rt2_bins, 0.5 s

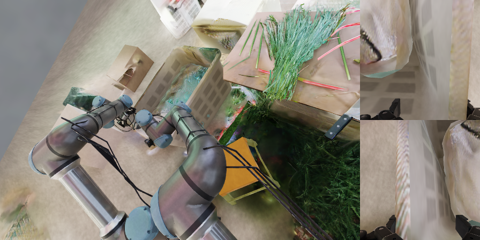R 379 577 335, -6 44 -89, 89 -38 -25, 87. L 502 863 337, 5 13 -99, -92 39 0, 88. Camera 158 -208 1134, 31 61 -73, 24 -79 -56

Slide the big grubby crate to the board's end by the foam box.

0 141 121 129 128 128 128 1 142 121 128 128 128 128 0
